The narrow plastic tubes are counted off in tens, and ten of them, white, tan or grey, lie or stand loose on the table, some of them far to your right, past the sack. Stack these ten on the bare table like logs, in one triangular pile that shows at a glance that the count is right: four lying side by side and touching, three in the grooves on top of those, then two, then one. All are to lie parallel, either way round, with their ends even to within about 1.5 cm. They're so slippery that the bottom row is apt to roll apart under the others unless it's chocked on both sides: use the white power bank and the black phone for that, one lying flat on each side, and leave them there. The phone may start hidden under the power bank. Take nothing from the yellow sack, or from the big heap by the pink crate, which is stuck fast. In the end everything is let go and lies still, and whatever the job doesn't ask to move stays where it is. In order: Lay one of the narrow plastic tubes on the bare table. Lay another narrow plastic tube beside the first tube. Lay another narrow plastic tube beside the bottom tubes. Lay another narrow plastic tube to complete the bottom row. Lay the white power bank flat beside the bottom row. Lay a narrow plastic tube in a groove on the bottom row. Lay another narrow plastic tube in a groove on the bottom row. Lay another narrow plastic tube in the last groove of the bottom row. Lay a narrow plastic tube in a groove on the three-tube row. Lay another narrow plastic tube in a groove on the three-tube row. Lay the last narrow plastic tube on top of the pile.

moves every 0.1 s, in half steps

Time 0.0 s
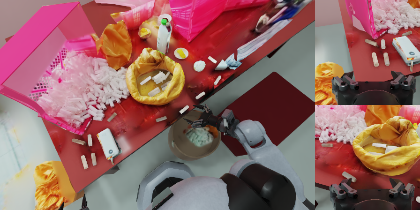C567 R538691322436556552562498578090e625650202 L409696223472561574593500536090e494643104

R499500502e505498504
R495500511e516492517
R491500520499502502500e532482535
R488506525e546472553
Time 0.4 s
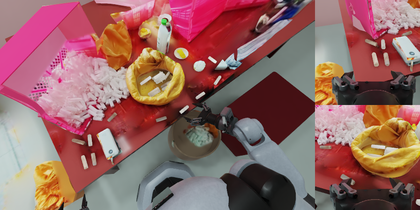C567 R537690326436555553563499578090e629648208 L409696223472561574593500536090e494643104

R487514527497504501500e552462567
R488522530494506499500e555456581
R492534527488508497500e553450594
R499544526487510494500e547446602
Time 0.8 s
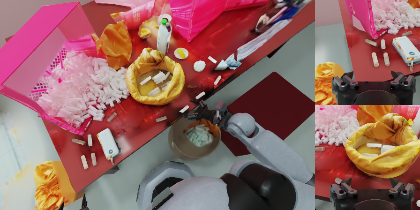C567 R535695332439558554568502574090e639639225 L409696223472561574593500536090e494643104

R506556520485510489500e539444605
R513564515484510486500e528446604
R521564512486512482500e520448598
R528562507487512481500e511454589
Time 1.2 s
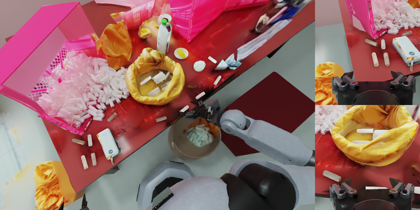C567 R538707336451569553575502567090e645629244 L409696223472561574593500536090e494643104

R526554501488508483500e504462575
R524542500491506487500e500470555
R518526500495504491500e500482533
R507512499e500494513
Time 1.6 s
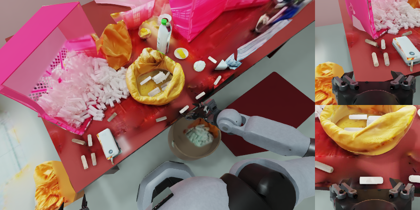C567 R542714336458575551577500564090e646623255 L409696223472561574593500536090e494643104

R503504499
hold
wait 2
R500506504
R499512506
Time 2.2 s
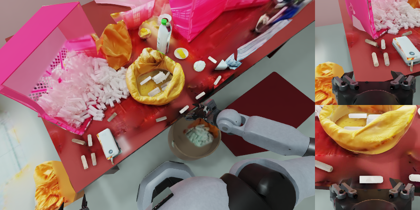C567 R542715336459576551577500564090e645623256 L409696223472561574593500536090e494643104

R495526511500500500495
R494536513498500499495e491488556
R494542513e489488561
R494542513
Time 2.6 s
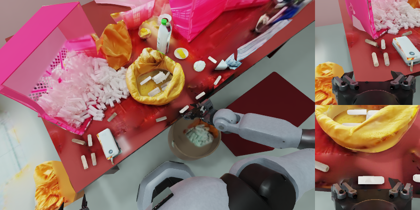C567 R540722338459576550577500564086e644622265 L409696223472561574593500536090e494643104

R497532507
R499522506
R498510504500500500466
R501504503500500500466
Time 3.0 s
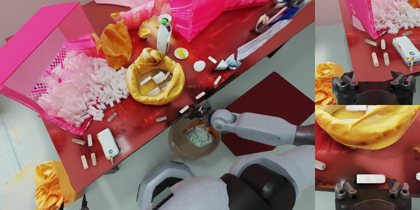C567 R540725339459576550577500564070e643623268 L409696223472561574593500536090e494643104

R499500502502500501476
R500500500502500501489
R500500500500500500489
R500500500500500500489
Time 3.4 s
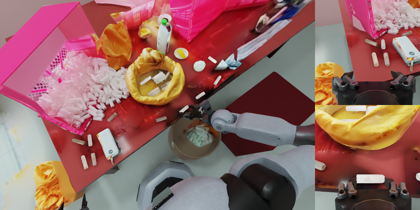C567 R540725339459576551577500564064e643622268 L409696223472561574593500536090e494643104

R503484495
R505468489
R502436487
R502414487
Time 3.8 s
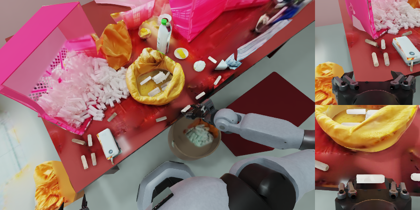C567 R542717338459576550577499564064e645620262 L409696223472561574593500536090e494643104

R496398494
R496396498e510476460
R495394502e508470473
R496398500
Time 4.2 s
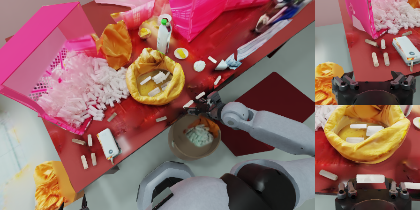C567 R542697337459576550577500563064e647617253 L409696223472561574593500536090e494643104

R497422501
R496444503e503478495
R497472501e502474505
R498490499
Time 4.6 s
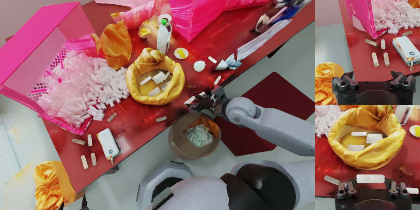C567 R542688337459576551577500563064e648614250 L409696223472561574593500536090e494643104

hold
hold
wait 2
R496500500e498498508
R488504503501496498490e499496522
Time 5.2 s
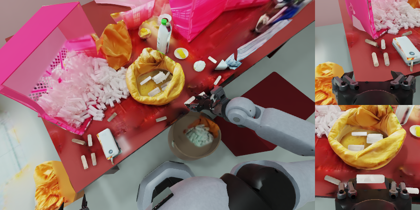C567 R541688337458576550577500564064e647614252 L409696223472561574593500536090e494643104

R475506506499488497490e495494539
R464510510499484497490e491490557
R453512515499480497490e486484573
R439516513499476497490e478480589
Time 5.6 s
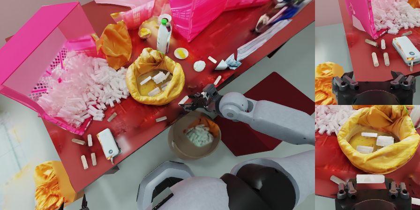C567 R531690338453577544568499573064e645611265 L409696223472561574593500536090e494643104

R431518514499472497490e469478598
R423522508500468496490e459476607
R415524506501466494490e445474616
R404526497499462493490e430472620
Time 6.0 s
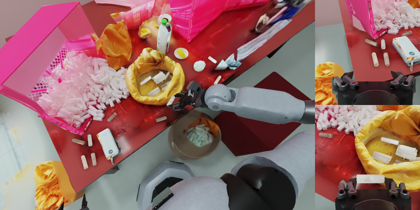C567 R514694338446579531548498588064e635606287 L409696223472561574593500536090e494643104

R400526492499460493490e418472618
R393526487499460493490e404472614
R392528480500458491490e390470607
R389528472502456492490e378472599
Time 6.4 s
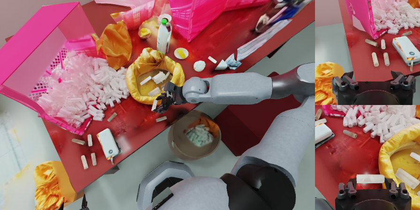C567 R491699333443581513519498598064e614600310 L409696223472561574593500536090e494643104

R390528461502458492490e369472586
R394530452500458491490e361474574
R396526444502456492490e359478560
R401528442502458492490e357482545
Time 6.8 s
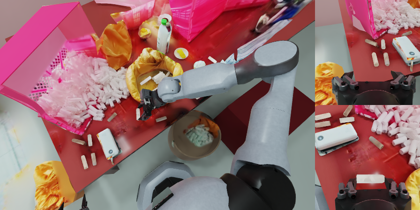C567 R468704320447584495487498599064e586595324 L409696223472561574593500536090e494643104

R409528435502460492490e359484531
R418526435504462491490e365486518
R426524432503466493490e375490507
R434522433501468494490e387492500
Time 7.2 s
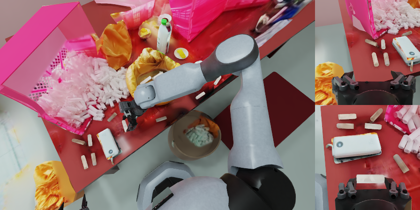C567 R452709304454587482461499592064e560593328 L409696223472561574593500536090e494643104

R449522440502472492490e400494492
R457516451503476495490e417496489
R465514457502480496490e434496489
R476510471504486497490e451498490
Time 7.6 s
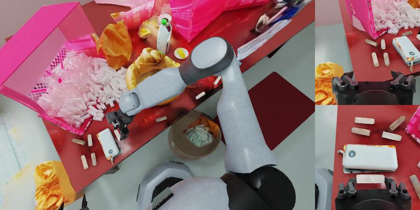C567 R443712293461589476446500584064e544592326 L409696223472561574593500536090e494643104

R487506485503492499490e472498493
R495504496e490500498
R500502504
R500500504
R500500504
R500500504
R500500504
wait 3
R497510501
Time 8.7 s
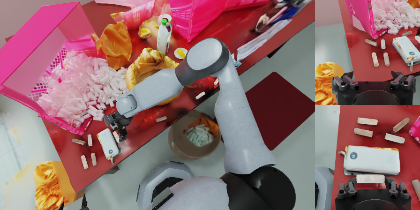C567 R442713292462589476444499583064e541592326 L409696223472561574593500536090e494643104

R496520500
R495538497
R494548499
R496550498e473524496
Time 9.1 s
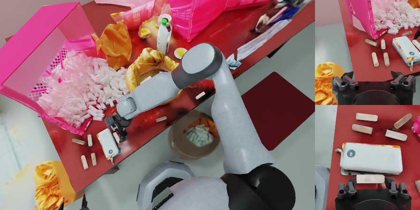C567 R441720292462589475444499583064e538596326 L409696223472561574593500536090e494643104

R497546501e476522495
R500530500
R500518500
R498508499500500500514
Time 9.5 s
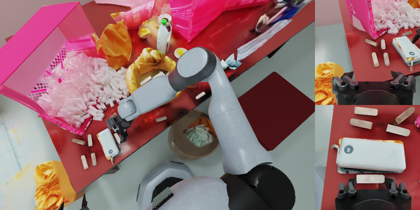C567 R441725292462589475444499583065e535599325 L409696223472561574593500536090e494643104

R498504499500500500510
R500502500500500500507
hold
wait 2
R501484498
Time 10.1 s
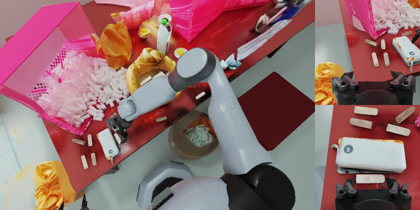C567 R441725292462589476444499583073e536598325 L409696223472561574593500536090e494643104

R503470499
R514444498500500500508
R527426495500500500508
R525436494500500500510
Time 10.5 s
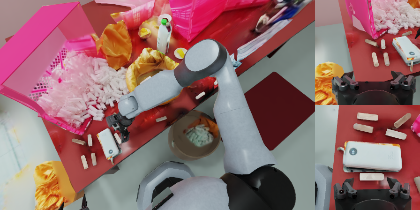C567 R444715292462589476444498583080e540592326 L409696223472561574593500536090e494643104

R521456492498500499506
R514478493
R504490497
R502498496
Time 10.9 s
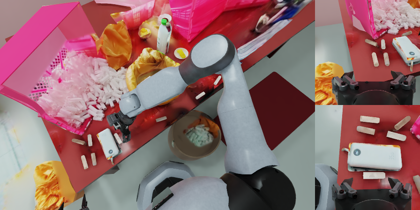C567 R446711292463590476444499583084e543588326 L409696223472561574593500536090e494643104

hold
hold
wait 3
R494496499499502502500e502500501
R480494500497508505500e498502499
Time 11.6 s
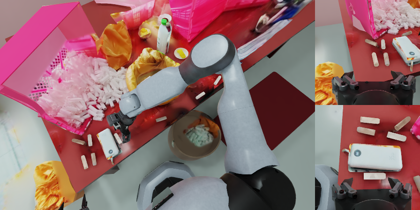C567 R445710291461589476446499584084e543588326 L409696223472561574593500536090e494643104

R462492502498514510500e494502499
R447490504496522514500e487504498
R435486507493528514500e484506497
R430484518493534514500e481508498
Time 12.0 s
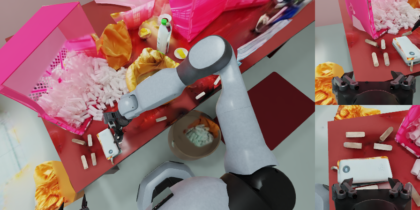C567 R434707293449584480462499593084e541589325 L409696223472561574593500536090e494643104

R426484529495542515500e479508497
R432488541493548514500e478510496
R443494550495552511500e478510496
R458500562497554505500e476510495
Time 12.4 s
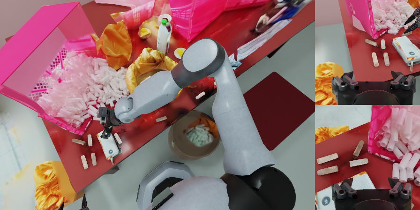C567 R421705303438578499499501600084e537591325 L409696223472561574593500536090e494643104

R473506562495556502500e476510495
R493514565496556498500e478510494
R512522563496554494500e478510494
R526526552496550489500e478510494
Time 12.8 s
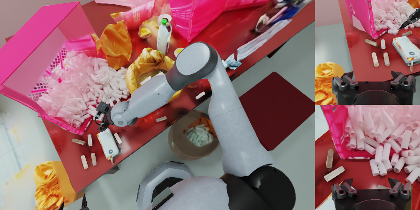C567 R422708317444580521539503592084e533593324 L409696223472561574593500536090e494643104

R535528543497546488500e480510495
R538526531497540488500e483510494
R538522522499532488500e486508496
R531516515500524491500e488506497
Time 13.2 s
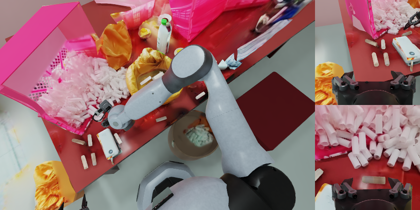C567 R430713323459585533563500578084e530594323 L409696223472561574593500536090e494643104

R517510506498514495500e492504498
R505504503e496502498
hold
hold
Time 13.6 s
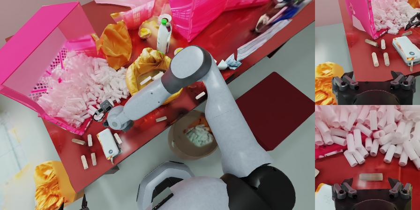C567 R431714324462586534566500575084e529594323 L409696223472561574593500536090e494643104

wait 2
R497506505
R496512505
R492528507
R491538509e498548504
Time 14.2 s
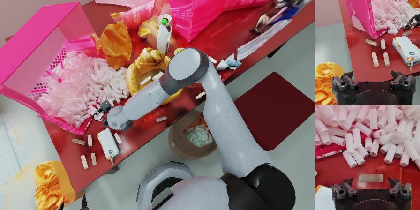C567 R430718325462586534566500575084e528597322 L409696223472561574593500536090e494643104

R492542512e502554505
R493544510
R492530507
R495520502
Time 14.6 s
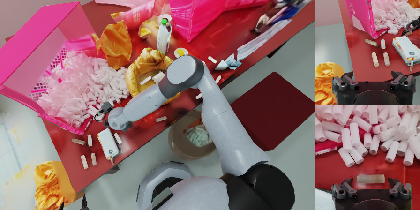C567 R429725326462586534566500575084e528605323 L409696223472561574593500536090e494643104

R497510501500498500468
R499504502500498500468e504512502
R499500502503500499477e505510503
R502500501500502500489
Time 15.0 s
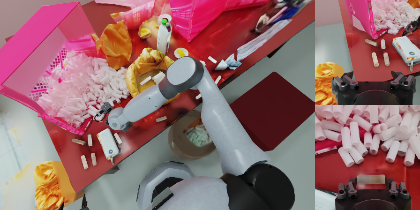C567 R429726326462586534566499575064e528606323 L409696223472561574593500536090e494643104

R500500500500500500489
R500500500500500500489
R504486495
R508470493
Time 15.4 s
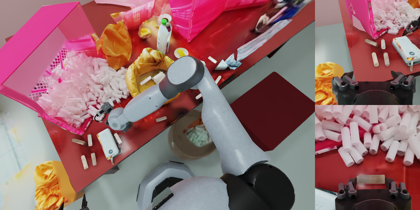C567 R429724326462586534566499575064e528606323 L409696223472561574593500536090e494643104

R508460488
R508460488
R504476491
R502492496e511504505
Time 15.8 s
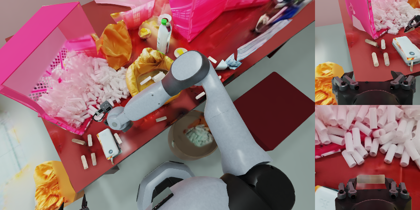C567 R430718325462586534566499575064e531602324 L409696223472561574593500536090e494643104

Re507510503
hold
hold
hold
R497498496502496501490e502498501
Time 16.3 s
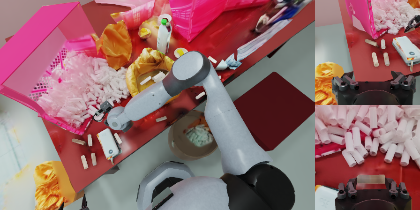C567 R430718325462586534566499575064e531603324 L409696223472561574593500536090e494643104

R484492492502488505490e500494500
R466484484503476508490e500488500
R457474480505466509490e498482499
R451470468506458512490e499476497
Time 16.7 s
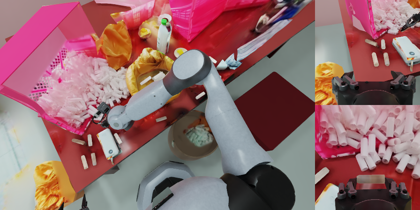C567 R423714320450582527549501587064e532600324 L409696223472561574593500536090e494643104

R456470457506452510490e497470496
R469474443506444505490e497468496
R484478435506440501490e498466495
R507488433507440494490e498464495
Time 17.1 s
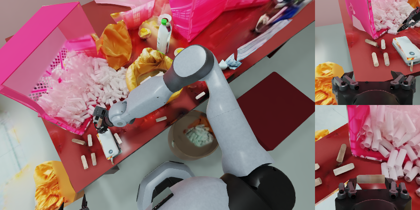C567 R417709307440580507509498600064e531594323 L409696223472561574593500536090e494643104

R528496436505440489490e499464493
R549504443505442485490e499464493
R565510460508448479490e499464493
R578514471508454477490e499468493
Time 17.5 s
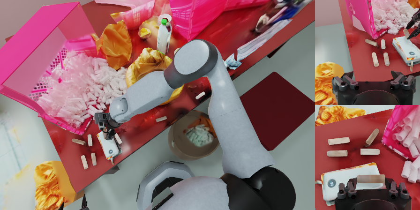C567 R428710296452587488468495595064e531587322 L409696223472561574593500536090e494643104

R581514483507458477490e499470493
R580512494507466477490e501474494
R567508503508476479490e501478494
R551504504505482485490e500484496
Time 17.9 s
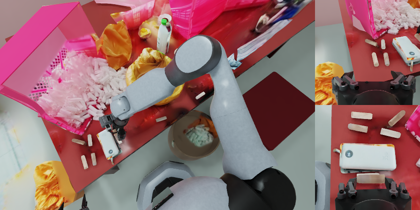C567 R443713294469594483447498585064e532582321 L409696223472561574593500536090e494643104

R531502504502490490490e499490497
R512502503502496496490e499496497
R503500499
hold
